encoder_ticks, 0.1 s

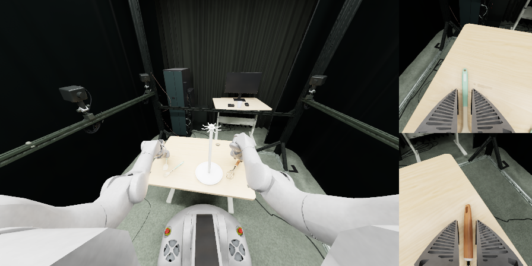R joints -34 12 21 -56 15 -48 -43, 538 -299 39, 41 -30 -86, -59 -81 0, 38. L joints 38 3 -7 -56 0 50 2, 586 316 36, 61 9 -79, 15 -99 0, 29. Base. Camera -120 24 732, 84 0 -54, 0 -100 -1
1659,2187,2281,1413,2217,1497,1559,38,2485,2078,1968,1410,2048,2613,2068,29,0,0,2048

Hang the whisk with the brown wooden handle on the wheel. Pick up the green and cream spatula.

1658,2184,2281,1421,2217,1504,1560,39,2485,2078,1968,1410,2048,2613,2068,30,0,0,2048
